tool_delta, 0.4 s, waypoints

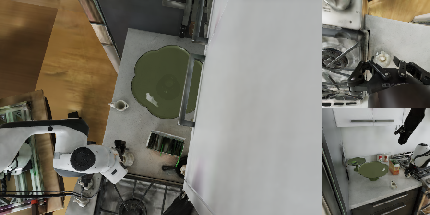R -152 1041 -21, 21 98 -1, 6 0 100, 74. Camera 1071, 0 98 19, 100 0 0

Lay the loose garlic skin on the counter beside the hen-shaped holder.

R487520448501503508499
